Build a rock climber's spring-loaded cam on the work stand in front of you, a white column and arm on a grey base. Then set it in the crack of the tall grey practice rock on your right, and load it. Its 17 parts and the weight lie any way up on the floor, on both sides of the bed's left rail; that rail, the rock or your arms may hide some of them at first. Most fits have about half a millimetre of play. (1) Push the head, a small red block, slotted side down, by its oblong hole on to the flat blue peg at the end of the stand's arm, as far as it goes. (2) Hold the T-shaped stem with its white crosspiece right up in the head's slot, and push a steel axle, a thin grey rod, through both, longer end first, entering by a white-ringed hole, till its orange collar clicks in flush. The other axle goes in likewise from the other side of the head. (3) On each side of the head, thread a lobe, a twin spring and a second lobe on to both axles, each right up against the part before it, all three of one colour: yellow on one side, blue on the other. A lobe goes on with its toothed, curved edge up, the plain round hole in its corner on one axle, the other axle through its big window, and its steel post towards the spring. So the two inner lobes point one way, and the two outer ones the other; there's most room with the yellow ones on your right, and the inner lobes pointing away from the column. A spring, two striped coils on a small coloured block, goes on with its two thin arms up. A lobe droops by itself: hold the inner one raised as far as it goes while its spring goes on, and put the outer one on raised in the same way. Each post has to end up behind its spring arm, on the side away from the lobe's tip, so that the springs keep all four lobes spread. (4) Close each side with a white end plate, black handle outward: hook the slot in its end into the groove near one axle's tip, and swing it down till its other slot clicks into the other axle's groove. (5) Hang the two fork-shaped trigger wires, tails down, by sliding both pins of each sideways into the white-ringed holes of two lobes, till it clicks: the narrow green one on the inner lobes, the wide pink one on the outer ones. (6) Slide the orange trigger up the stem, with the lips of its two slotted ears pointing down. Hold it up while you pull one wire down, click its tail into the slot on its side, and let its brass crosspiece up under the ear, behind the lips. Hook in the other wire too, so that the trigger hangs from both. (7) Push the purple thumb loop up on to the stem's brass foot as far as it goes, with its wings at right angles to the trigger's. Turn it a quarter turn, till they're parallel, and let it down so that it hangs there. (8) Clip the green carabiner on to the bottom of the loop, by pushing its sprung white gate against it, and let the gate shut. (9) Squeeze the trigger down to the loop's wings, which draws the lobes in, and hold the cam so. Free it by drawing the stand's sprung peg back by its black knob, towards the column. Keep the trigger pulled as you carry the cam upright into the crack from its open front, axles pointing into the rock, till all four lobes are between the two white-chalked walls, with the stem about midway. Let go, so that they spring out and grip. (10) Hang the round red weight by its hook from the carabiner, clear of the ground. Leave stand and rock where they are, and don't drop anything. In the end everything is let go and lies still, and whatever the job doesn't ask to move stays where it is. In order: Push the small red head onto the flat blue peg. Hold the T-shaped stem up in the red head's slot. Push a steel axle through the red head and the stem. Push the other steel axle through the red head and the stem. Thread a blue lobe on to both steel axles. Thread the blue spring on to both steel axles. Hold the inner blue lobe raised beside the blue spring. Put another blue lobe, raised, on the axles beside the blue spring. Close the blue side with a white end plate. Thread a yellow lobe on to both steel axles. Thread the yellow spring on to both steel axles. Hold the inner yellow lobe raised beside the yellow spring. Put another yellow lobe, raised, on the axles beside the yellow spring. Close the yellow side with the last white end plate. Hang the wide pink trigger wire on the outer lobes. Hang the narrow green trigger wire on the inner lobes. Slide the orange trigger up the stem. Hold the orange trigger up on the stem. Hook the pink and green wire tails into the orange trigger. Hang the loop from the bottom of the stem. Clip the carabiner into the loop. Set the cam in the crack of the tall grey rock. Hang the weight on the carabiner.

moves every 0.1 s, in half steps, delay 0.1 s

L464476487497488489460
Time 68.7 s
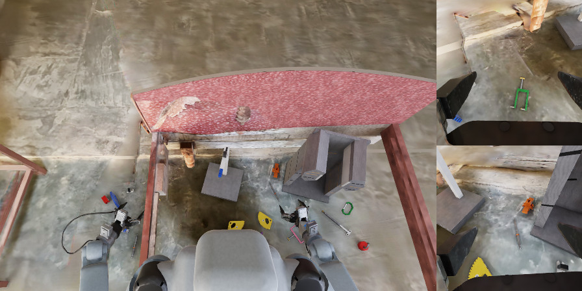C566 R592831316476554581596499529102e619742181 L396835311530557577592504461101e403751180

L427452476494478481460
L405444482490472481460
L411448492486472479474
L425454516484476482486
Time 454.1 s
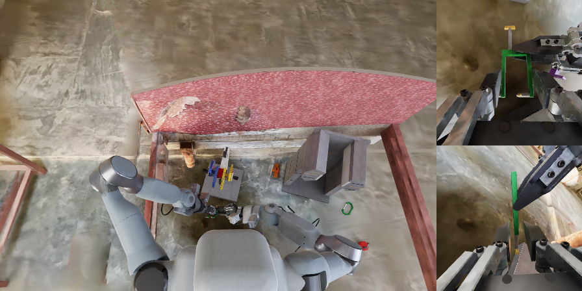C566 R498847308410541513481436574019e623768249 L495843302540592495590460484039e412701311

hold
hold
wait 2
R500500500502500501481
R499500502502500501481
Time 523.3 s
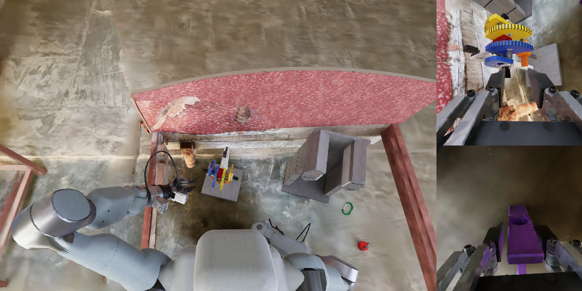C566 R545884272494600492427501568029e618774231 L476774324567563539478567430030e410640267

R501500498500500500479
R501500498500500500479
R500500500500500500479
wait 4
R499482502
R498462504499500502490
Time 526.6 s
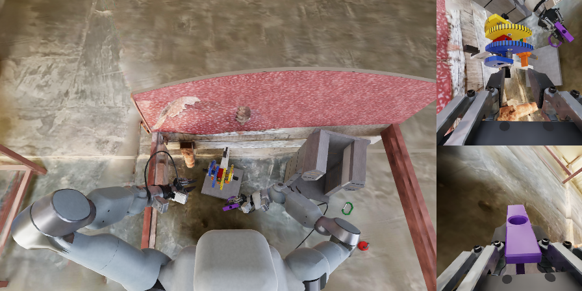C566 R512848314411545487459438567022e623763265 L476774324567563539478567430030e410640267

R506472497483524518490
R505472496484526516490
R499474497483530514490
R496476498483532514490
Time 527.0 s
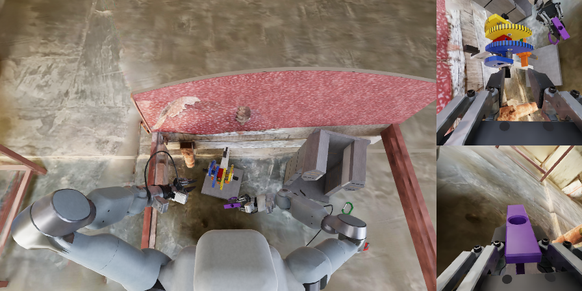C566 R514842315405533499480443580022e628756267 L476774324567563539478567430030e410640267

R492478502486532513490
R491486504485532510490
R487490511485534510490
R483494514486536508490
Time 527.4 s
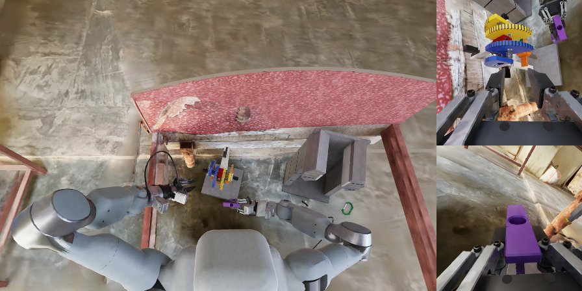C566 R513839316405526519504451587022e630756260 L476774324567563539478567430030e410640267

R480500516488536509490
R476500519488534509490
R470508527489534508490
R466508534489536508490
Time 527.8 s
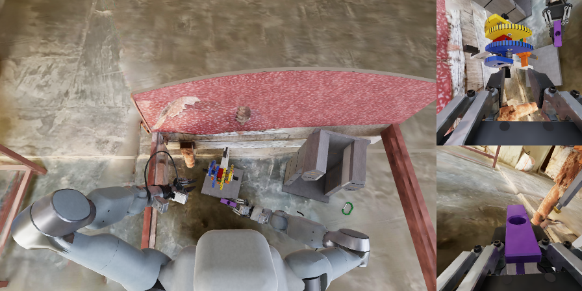C566 R509840321412524541529459587022e628760255 L476774324567563539478567430030e410640267

R461514538489536508490
R459518542492536507490
R458522548493536508490e439564478
R460528553492536507490e430566478
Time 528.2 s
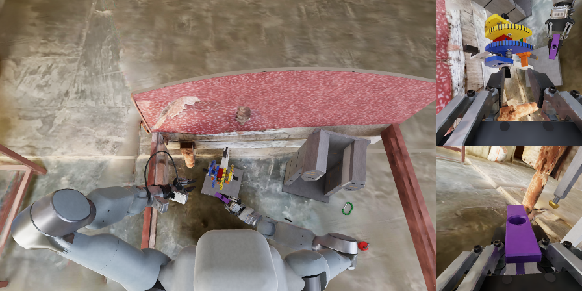C566 R503843328422523559550466580022e622768253 L476774324567563539478567430030e410640267

R475520537494524506490
R477518538496522507490
R478526554496528507490
R471520541496522507490
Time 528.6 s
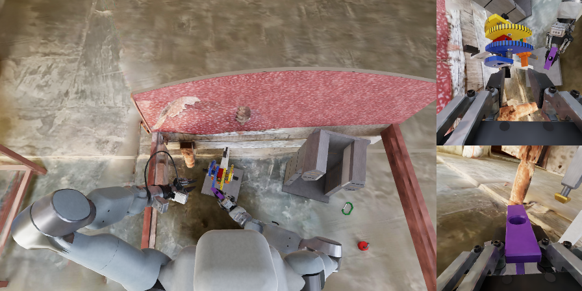C566 R495848337436522574568472568022e609779250 L476774324567563539478567430030e410640267

R482518542497524510490
R491522554497530514490
R499506543499528522490
R520494529500526525490
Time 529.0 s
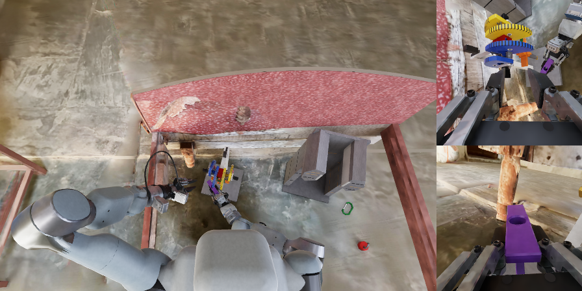C566 R490850346448518584582481555022e596787249 L476774324567563539478567430030e410640267

R549486511500524525490
R555472496501520528490
R548476492501522519490e495506451
R535486494500524509490e479512455
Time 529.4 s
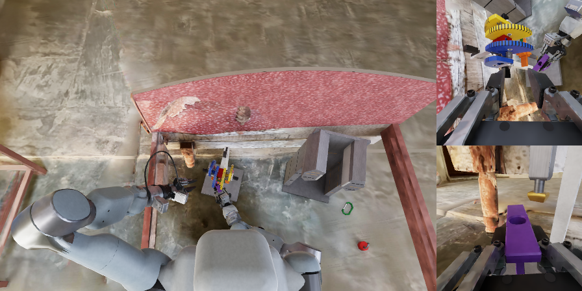C566 R499846348460509591591496541022e593789245 L476774324567563539478567430030e410640267

R516488495501520507490
R512492500500526504490
R514496503500536500490
R507498499499538502490
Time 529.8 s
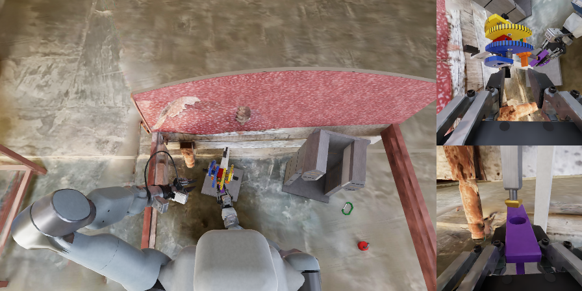C566 R503845347474507596596499526022e588791239 L476774324567563539478567430030e410640267

R511500501499538502490
R515502501498540499490
R512502500498540499490
R511502497500538500490
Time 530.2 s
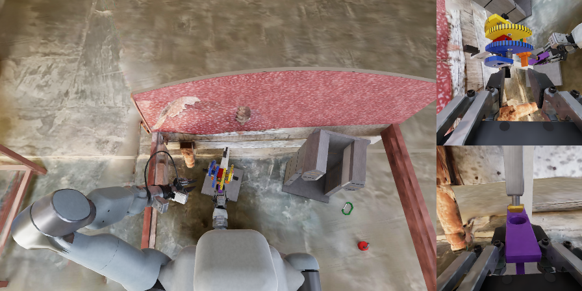C566 R504843347505507600600500495022e570795236 L476774324567563539478567430030e410640267

R514502499500538500490e427500542
R509504500498522499490e464500542
R493496508
hold
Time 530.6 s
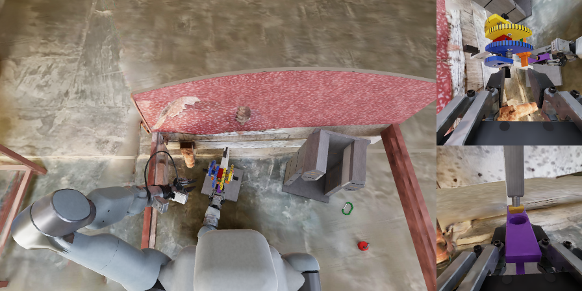C566 R506843347524507597597500476022e559795240 L476774324567563539478567430030e410640267

hold
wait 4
R498494499501498498490
R498488499502496496490
R497488501
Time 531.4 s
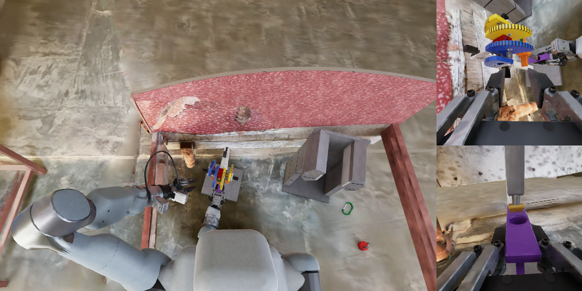C566 R506843347524508597597499476022e559795240 L476774324567563539478567430030e410640267

R496486500
R496484500
R496488498
R499488497
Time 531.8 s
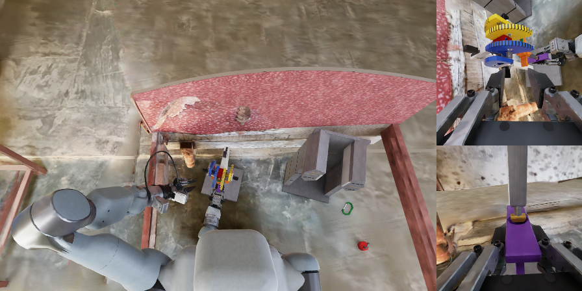C566 R506841347523507597597498477022e561795240 L476774324567563539478567430030e410640267

R499486497
R499488497
R498488499e499500486
R500486500e500500484
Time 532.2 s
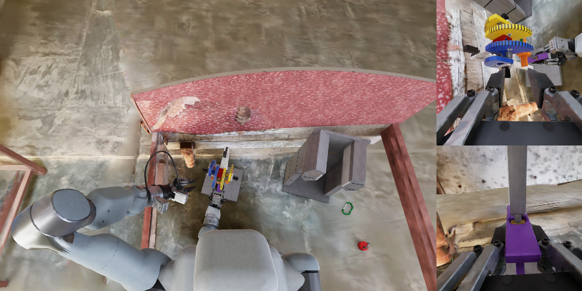C566 R505839347522506597597498478022e561795239 L476774324567563539478567430030e410640267

R503488499
R500484500
R502484501
R502484501
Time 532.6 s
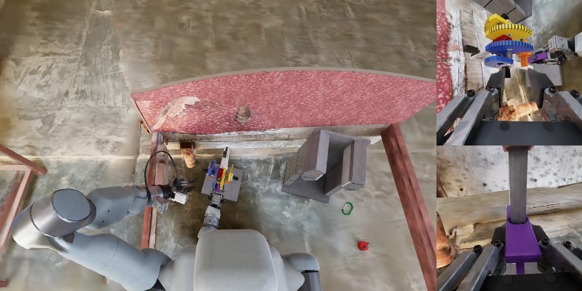C566 R505836347522507597597498478022e562795238 L476774324567563539478567430030e410640267

R502484501
R503484499
R503486499
R503488499
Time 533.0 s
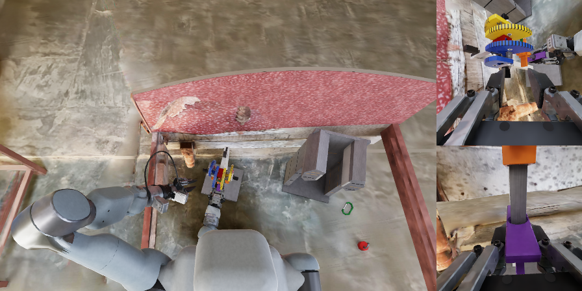C566 R505834347522507597597498478022e563795237 L476774324567563539478567430030e410640267

R502486501
R502486501
R502486501
R502490501
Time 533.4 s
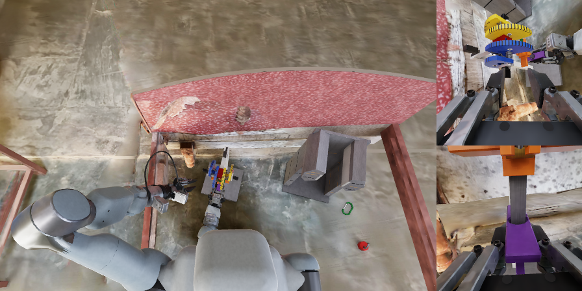C566 R505832347522507597597498478022e563795237 L476774324567563539478567430030e410640267

R500492500
hold
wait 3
R496498503502484501490
R492498502502468501490
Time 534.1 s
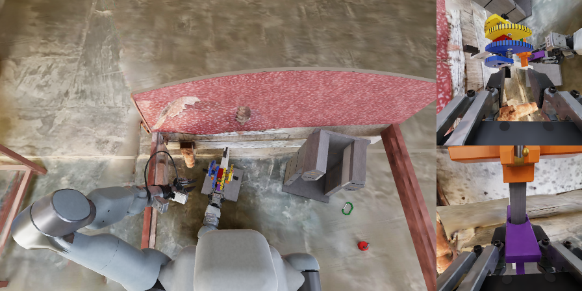C566 R505831347522507597597498478022e564795237 L476774324567563539478567430030e410640267

R494498499502460501490
R486496497500460500490
R486496497500460500490
R487496500502460501490
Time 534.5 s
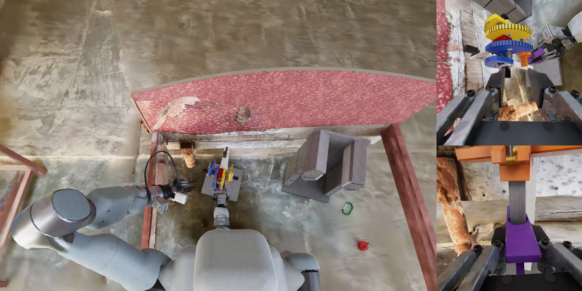C566 R503831347494506600600498507022e583792237 L476774324567563539478567430030e410640267

R489496499502462501490
R490496497500462500490
R489496496500460500490
R490496497502460501490
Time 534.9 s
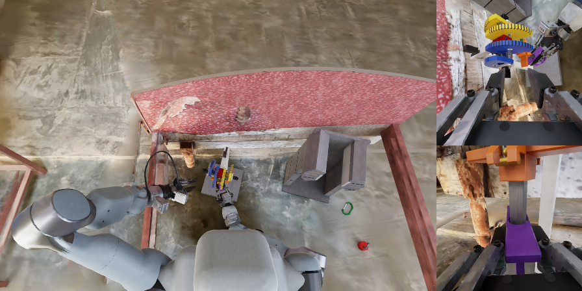C566 R501831347466506594594499534022e598787242 L476774324567563539478567430030e410640267

R490496497502460501490
R491498495500462500490
R493498496500462500490
R493498496500460500490
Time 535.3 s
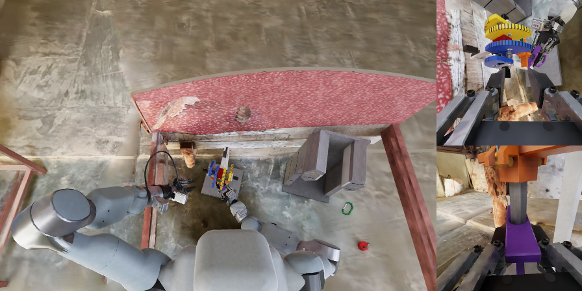C566 R500831346444506582583499556022e609780247 L476774324567563539478567430030e410640267

R496498498503460499490e525476525
R498498499503462499490e515482522
R500498500502464501490
R501498498503462499490
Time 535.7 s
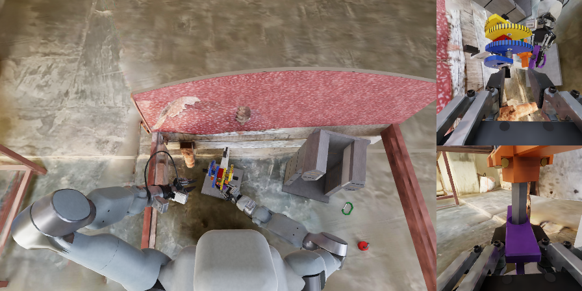C566 R497831343420505560560500580022e614775254 L476774324567563539478567430030e410640267

R501500498503462499490
R501500498501462498490e490496535
R499498497500462500490e479504534
R500498500502464501490
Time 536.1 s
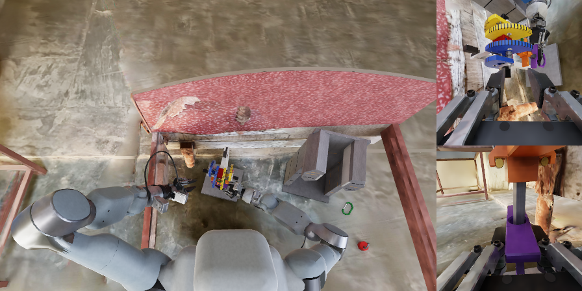C566 R497831341406506534534500594022e614773262 L476774324567563539478567430030e410640267

R502500505502480501490
R501500510
hold
R496498500
